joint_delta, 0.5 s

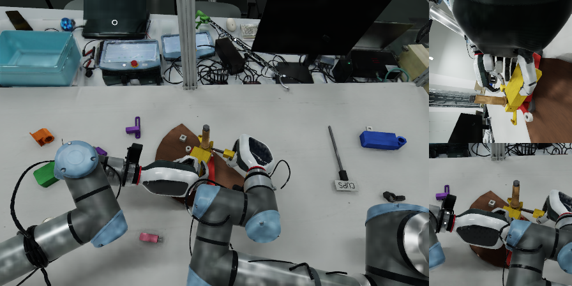R joints 22 -40 83 -262 -40 -36, 566 -151 104, 33 63 -70, 87 -50 -4, 24, tips -29 116 187, -30 154 189, -52 159 185, -19 106 114, -62 116 85. L joints -35 -128 -93 12 123 196, 519 -14 121, 46 -23 -86, 46 89 0, 64, tips -66 -92 182, -64 -174 186, -84 -159 173, -37 -102 119, -79 -117 77. Camera 186 -29 844, 50 -7 -86, -6 -100 5

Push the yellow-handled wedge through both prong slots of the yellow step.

R487504482509545500476t500500500i500500500m500500500r500500500 L500500500500500500453t500501500i500500500r500500500
